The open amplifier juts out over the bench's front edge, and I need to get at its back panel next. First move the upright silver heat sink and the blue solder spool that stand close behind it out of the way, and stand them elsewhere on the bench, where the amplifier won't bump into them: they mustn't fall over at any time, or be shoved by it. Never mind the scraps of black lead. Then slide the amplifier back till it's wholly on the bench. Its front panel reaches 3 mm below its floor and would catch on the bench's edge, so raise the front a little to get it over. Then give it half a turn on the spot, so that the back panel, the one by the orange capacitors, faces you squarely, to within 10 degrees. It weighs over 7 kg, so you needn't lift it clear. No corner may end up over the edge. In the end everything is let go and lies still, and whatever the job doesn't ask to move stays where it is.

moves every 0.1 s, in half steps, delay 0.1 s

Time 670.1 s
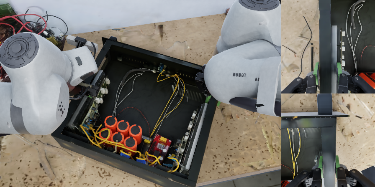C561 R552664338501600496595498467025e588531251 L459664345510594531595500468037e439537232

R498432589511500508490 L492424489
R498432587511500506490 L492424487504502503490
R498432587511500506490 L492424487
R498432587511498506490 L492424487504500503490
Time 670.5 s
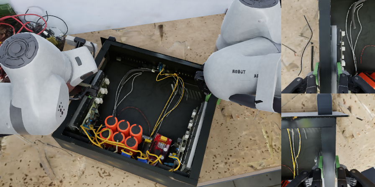C561 R551664340501600495595498469025e588531252 L458664345510594531595500469037e439537232

R498432587511498506490 L492424487
R498432587511498506490 L492424487
R498432587511498506490 L494424487503500505490
R498432587511498506490 L494424487
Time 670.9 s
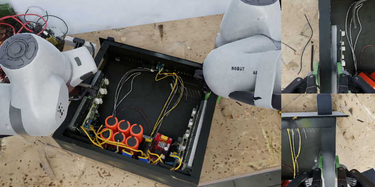C561 R551664341500600495595498470025e588531253 L458664344510595531596499471036e439537231

R498432587511498506490 L494424487506500503490
R498432587511498506490 L494424487
R499432585511498506490 L496424487506500503490
R499432585511498506490 L496424487
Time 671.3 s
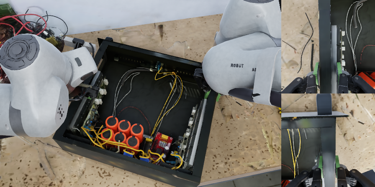C561 R551664342500600495596498472025e588532254 L458663343509595531596500473036e439536231

R499432585511498506490 L496424487
R499432585511498506490 L496426487506500503490
R499432585513498506490 L496426487
R499432585513498506490 L496426487
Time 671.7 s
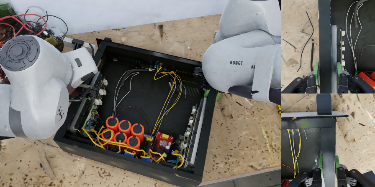C561 R551664343500600495596498473025e588532255 L458663343508595531597500475036e439536230

R499432585514498504490 L498426488506500503490
R496432587514498504490 L498426488
R496432587512496504490 L498426488
R496432587512496504490 L498426488506500503490
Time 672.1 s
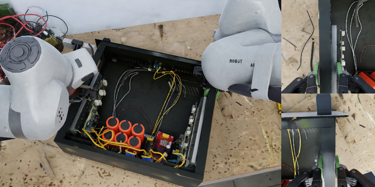C561 R551664344500600495597499475025e588533256 L458663342508595531597500476036e440536230

R496432587512496504490 L498426488
R496432587514496504490 L500426488506500503490
R496432587514496504490 L500426488
R496432587514496504490 L500426488506500501490
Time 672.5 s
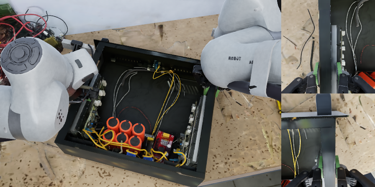C561 R551664345500600494597499477025e588533257 L458663342507595531598500478036e440535229

R496432587514496504490 L500426488
R496432587514496504490 L500426488
R496432587514496504490 L500426488506500501490
R496432588514496504490 L502426488
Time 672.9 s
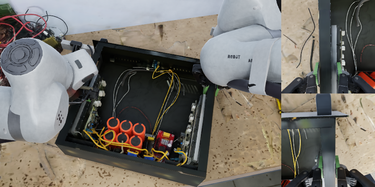C561 R550664346500600494598499478025e587534257 L457663341507595531598500480036e440535229

R496432588514496504490 L502426486506500503490
R496432588512496504490 L502426486506500503490
R496432587512496504490 L502426486506500501490
R496432587512496504490 L502426488
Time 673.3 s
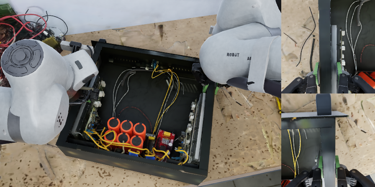C561 R550664348500600494598499480025e587534258 L457663340506595531598500482036e440535229

R497444570512498504490 L502440490506502501490
R499456555514498504490 L503452492506502501490
R500456553514498504490 L503452492506502501490
R501466543512498502490 L503462494506502501490
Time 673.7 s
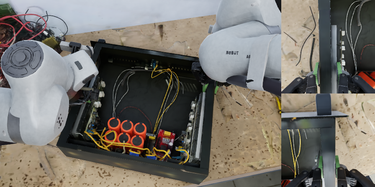C561 R550664348500600494598498481025e587534259 L457663340506595532598500482036e440535228

R503472533512498502490 L503470494
R502478525512498502490 L503476494
R502480525512498502490 L503476494
R503484519512500502490 L503482494
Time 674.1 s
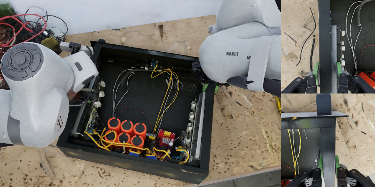C561 R550664348500600495598499481025e587534258 L457663340506594533598500482036e440535228

R504488515510500502490 L503486496
R505492509508500501490 L503490496
R505496505506500499490 L503494496
R504500499 L503498496
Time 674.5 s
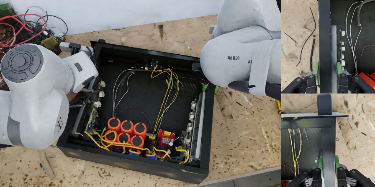C561 R550664348500600498598500482025e587534258 L457663340506594533598500482036e440535228

R505502495 L505502497
R505502495 L505502497
R505502495 L505502497
R505502495 L505502497
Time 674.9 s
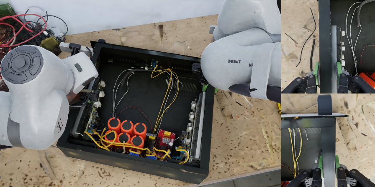C561 R550664348500600499598500482025e588533257 L457663340506594534598501482036e440535228

R505502495 L505502497
R505502495 L505502497
R505502495 L505502497
R505502495 L505502497
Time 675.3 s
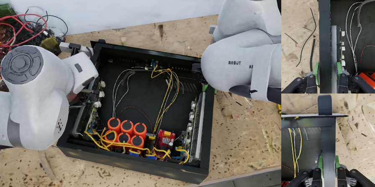C561 R550664348500600500598500482025e588533257 L457663340506594534598501482036e440535228

R505502495 L505502497
R505502495 L505502497
R505502495 L505502497
R505502495 L505502497
R505502495 L505502497
R505502495 L505502497
R502496498 L502494498
R500488502 L500486502
R499482504 L499480504
R499478506 L501474506
R498472510 L501468506
R498466512 L501462506
R497460516 L501456506
R499454520498500502490 L501450506
R498448524 L501444506
R498442528 L501436506
R497436534 L501430506
R496432538 L499424508
R495432542 L499424506
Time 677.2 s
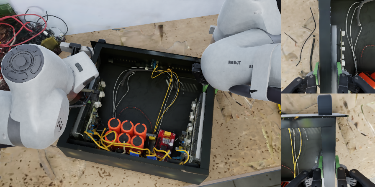C561 R550664348501600499598499482025e588533257 L458663340505594533598500483037e440535228

R495432544 L497424504
R496432548 L497424504
R496432550503500505490 L498424502
R496432552505500505490 L496424499
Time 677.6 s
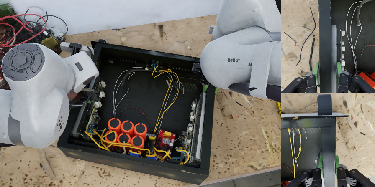C561 R551664348501600498598499482025e587534257 L458663340505594533598500483036e440535228

R497432554505500505490 L496424497
R497432556505500505490 L497424495
R497432558505500505490 L497424493
R496432560505500505490 L497424493
R496432562505500505490 L497424491
R496432564505500505490 L498424489
R494432566505500505490 L498424488
R493432568505500505490 L498424488
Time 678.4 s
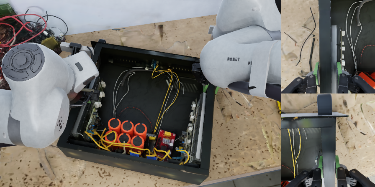C561 R551664348501600497598498482025e587534258 L458663340505594533598500483036e440535228

R493432570507500507490 L498424486
R493432572507500507490 L499424484
R492432574507500507490 L499424482
R492432576507500507490 L499424482
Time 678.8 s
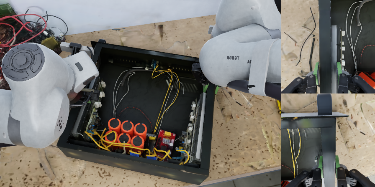C561 R551664348502600496598498482025e587534258 L458663340505594533598500483036e440535228

R492432578509498508490 L499424480
R491432580509498508490 L500424478502500500490
R491432582509496508490 L501424478
R491432584509496508490 L501424478502498500490
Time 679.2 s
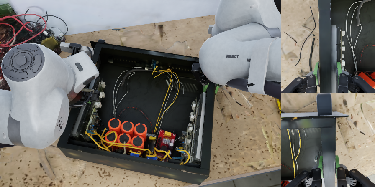C561 R551664348502600495598497482025e587534258 L458663339505594532599500483036e440534228

R491432584509496508490 L501424478
R490432586511496508490 L501424478
R488432585511496508490 L501424480504498503490
R488432585511494508490 L501424480
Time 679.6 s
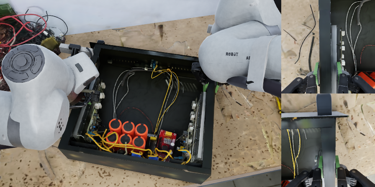C561 R551664349502600495599497484025e587535259 L458663338505595532599500485036e441534227

R488432587511494508490 L501426480
R488432587511494508490 L501426482504500501490
R486432587511494508490 L501426482504500501490
R486432589511494506490 L501426482
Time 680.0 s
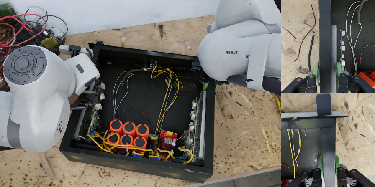C561 R551664349502600494599497485025e587535260 L458663337504595532599500487036e441534227

R486432589511494506490 L501426482504498503490
R486432591513494506490 L501426482
R486432591513494506490 L501426482
R486432591513494508490 L503426482504498501490
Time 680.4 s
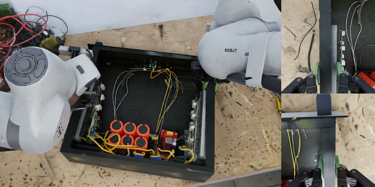C561 R550664350502600494599497487025e587535260 L458663337504595532599500489036e441533226

R486432591513494508490 L503426484
R485432593513494508490 L503426484
R483432593513494506490 L503426484506498501490
R483432593513492506490 L503426484
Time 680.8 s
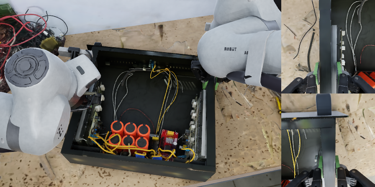C561 R550664351502600494599497488025e587536261 L458663336503595532600500490036e441533225

R483432594513492506490 L503426484
R483432596513492508490 L503426484506498501490
R482432598515492508490 L503426484
R482432600515492508490 L504426486506498501490
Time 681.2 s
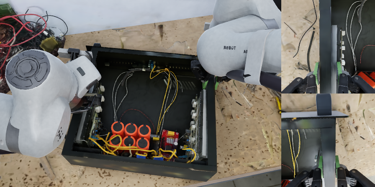C561 R550664351503600493599497490025e587536261 L459663335503595532600500492037e441533225

R480432600515492508490 L504426486506498501490
R480432602515492508490 L504426486506498501490
R479432604515492508490 L504426488506498501490
R479432606515492508490 L504426488506498501490
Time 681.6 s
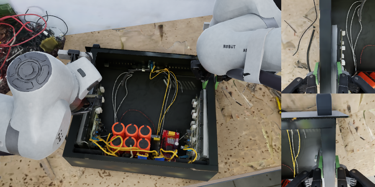C561 R550664351503600493600497491025e587536262 L459663334502595532600500494037e442532224

R479432606517492509490 L504426488506498501490
R477432608517492509490 L504426488506498501490
R476432610517492509490 L504426488506496501490
R476434610517492509490 L504426490506498501490
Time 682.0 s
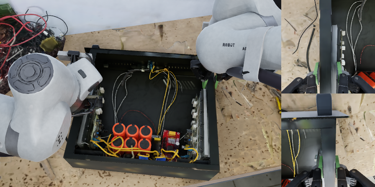C561 R550664352503600492600497493025e587537262 L459663333501595532600500495037e442532224

R477434606517492509490 L506426491506498501490
R478434602517492509490 L506426491
R478434602517492509490 L506426491
R478434600517492509490 L506426491506500501490
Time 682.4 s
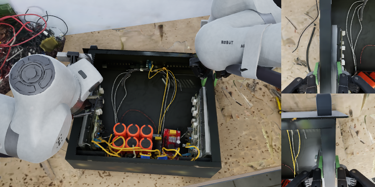C561 R550664354503600493600497495025e587537263 L459663332501595532600500498037e442532223

R478434600515492508490 L506428489506498501490
R480446586515494508490 L505440493
R482456572515494506490 L503452496
R483456570515496506490 L502452498
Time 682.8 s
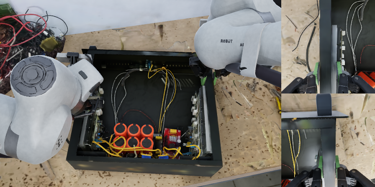C561 R550664355503600493600497497025e587538264 L459663332500595532600500499037e442532223

R486466561515496506490 L500462500
R488474553515496506490 L500470502
R488480547515496506490 L497478504
R488480547515496506490 L497478504
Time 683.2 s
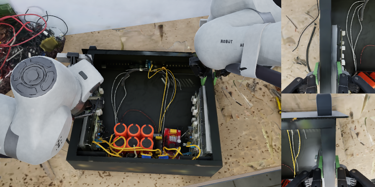C561 R550664355503600493600497497025e587538264 L459663332500595532600500499037e442532223

R489484541513496506490 L497482506
R490488537513496506490 L497488506
R491492533511496506490 L497492508
R492498527509496506490 L497496508
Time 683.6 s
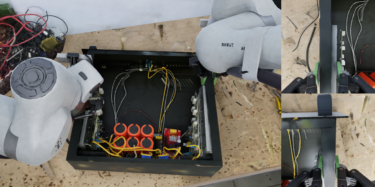C561 R550664355502600496600497497025e587537263 L459663332500594533600500499037e442532223

R492502523510498504490 L496500510
R493504521508498503490 L494502509
R493504521506498503490 L494502509
R493504521505498505490 L494502509
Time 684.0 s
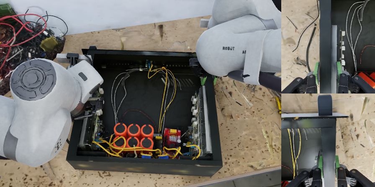C561 R550664355502600498600498498025e587537262 L459663332500594533600500499037e442532223

R493504521503498505490 L494502509
R493504519 L494502509
R493504519 L494502509
R493504519 L494502509
R493504519 L494502509
R493504519 L494502509
R493504519 L494502509
R493504519 L494502509
R493504519 L494502509
R493504519 L494502509
R493504519 L494502509
R496496512 L497494506502502500490
R500490502503502505490 L500488500502504500490
R497484504 L502480502
R497478506 L501474504
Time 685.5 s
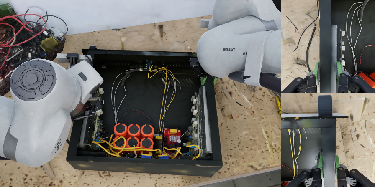C561 R550664355502600499600498498025e587536262 L459663332500594533600500499037e442532223

R496472510 L501468504
R496466514 L501462506
R495460517 L501456506
R495454521 L501450506
R494450527 L501444506
R493444531 L503438509
R492438535 L503430509
R494432540 L503424509
R493432543 L503424507
R493432545 L501424506
R492432549 L501424504
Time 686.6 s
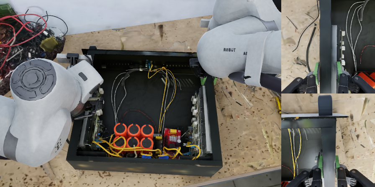C561 R550664355502600498600498498025e587536262 L459663332500594533600500499037e442532223

R492432551503500505490 L502424502
R491432553503500507490 L502424502
R491432557505500507490 L500424500
R491432559505500507490 L502424498
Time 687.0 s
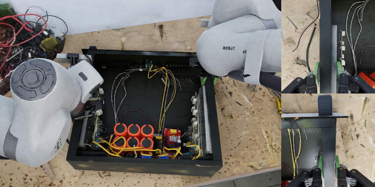C561 R550664355502600497600498498025e587537262 L459663332500594533600500499037e442532223

R490432561505500507490 L502424498
R490432563505500507490 L503424496
R487432567505500507490 L503424494
R487432569507500507490 L503424494
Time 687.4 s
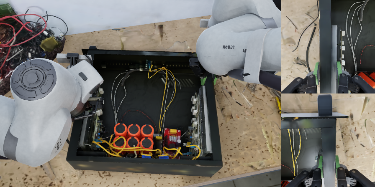C561 R550664355502600497600498498025e587537263 L459663332500594533600500499037e442532223

R487432571507500507490 L503424492
R486432573509500508490 L503424492
R484432574509500508490 L504424490
R484432576509500508490 L504424488
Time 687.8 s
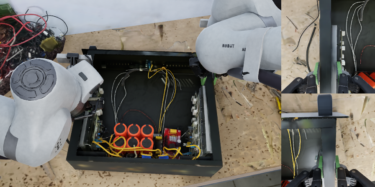C561 R550664355503600496600497498025e587537263 L459663332500594533600500499037e442532223

R483432580509500508490 L504424488
R483432582509500508490 L504424486
R481432584509500508490 L506424487
R480432586511500508490 L506424485
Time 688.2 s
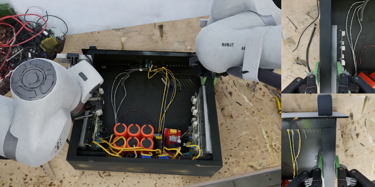C561 R550664355503600495600497498025e587537263 L459663332500594533600500499037e442532223

R480432588511498508490 L506424485502502500490
R478432590513498508490 L507424483
R477432592513496508490 L507424483502500500490
R477432592513496508490 L507426483
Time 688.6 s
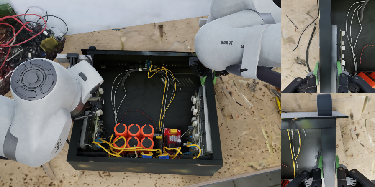C561 R549664355503600494600497498025e587538264 L459663332500594533600500500036e442532223

R477432592513496508490 L507426483
R477432592513496508490 L509426483504500501490
R477432592513494508490 L509426483
R477432592513494508490 L509426483504498501490
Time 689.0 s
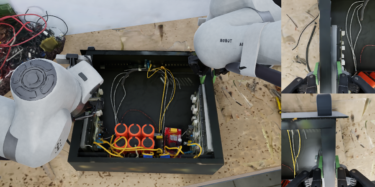C561 R549664356503600494600497500025e587538265 L459663331500595533600500501036e442531222

R475432591513494508490 L509426483
R475432591513494508490 L508426485
R476432589513494508490 L508426485504500501490
R476432589513494508490 L508426487
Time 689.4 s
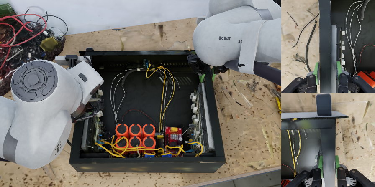C561 R549664357503600494600497502025e587539266 L459663330500595532600499503036e442531222

R476432589513494508490 L508426487504500503490
R476432589513494508490 L508426487
R475432591513494508490 L508426487504500503490
R475432591513494506490 L508426487506500503490
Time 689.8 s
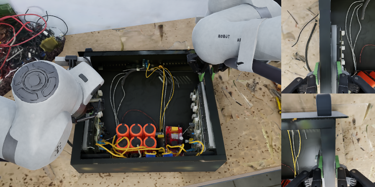C561 R548664358503600494600498503025e587540266 L460663329499595532600499505036e442531221

R473432591513494506490 L508426487506500503490
R473434591513494506490 L508426487506500501490
R474434589513494508490 L508426487506500501490
R474434589515494508490 L510426489
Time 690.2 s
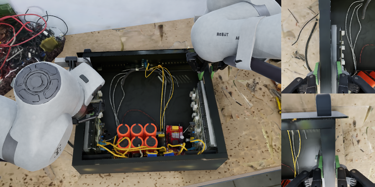C561 R548664360503600493600497505025e586540267 L460663329498595532600499507036e442531221

R474434589515494508490 L510426489506500501490
R474434589515494508490 L510426489506500503490
R471434591515494508490 L510426489506498503490
R471434591515494508490 L510426489
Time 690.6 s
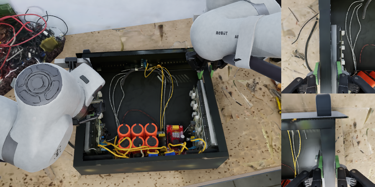C561 R548664360503600493600498506025e586541268 L460663328498595532600499508036e442531220

R471434591513494508490 L510428489
R471434591513494508490 L510428489504500501490
R469434590513494508490 L509428491
R469434590515494508490 L510428489506498501490
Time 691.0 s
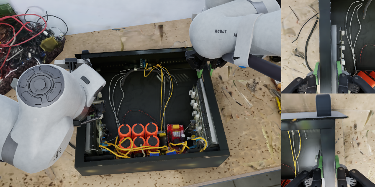C561 R547664361503600493600498508025e586542269 L460663327497595532599499510036e442530220

R469434590515492508490 L510428489
R469434590515492508490 L510428489
R469434590515494508490 L512428490506498501490
R469434590515494508490 L511428492
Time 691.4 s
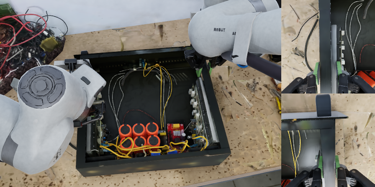C561 R547664363503600493599498510025e586542269 L461662327497595532599499512036e442530220

R470434588515494508490 L511428492
R468434588515494508490 L511428492506498501490
R468434588513492508490 L511428492
R474446575513494506490 L509440493
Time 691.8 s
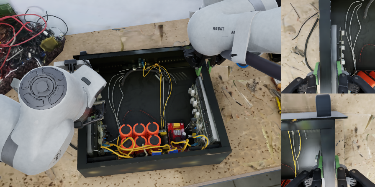C561 R546664364503600493599498511025e586543270 L461662326496595532599499514036e442530219

R479458557513494506490 L505454495
R479458557515496506490 L505454497
R483466546515496506490 L502464498504502503490
R486474536515496506490 L502472498
